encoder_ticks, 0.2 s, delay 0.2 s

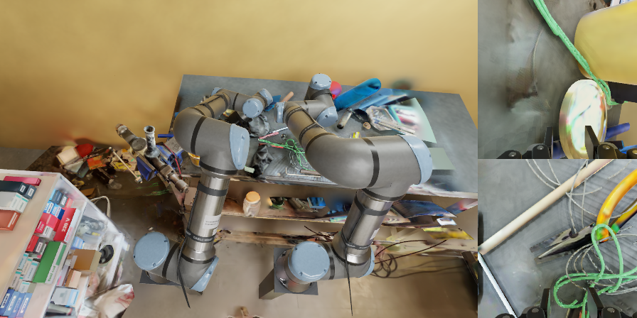R joints -81 -110 -101 -59 90 100, 594 -292 98, 0 0 -100, -100 2 0, 39. L joints -106 -136 -75 -93 128 132, 592 111 35, -25 71 -66, -22 62 75, 35. Camera -167 -18 1088, 51 1 -86, 6 -100 2
1123,797,894,1381,3072,3186,39,842,503,1196,990,3501,3551,35

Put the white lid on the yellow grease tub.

1123,797,894,1381,3072,3186,39,847,507,1182,1003,3504,3555,34
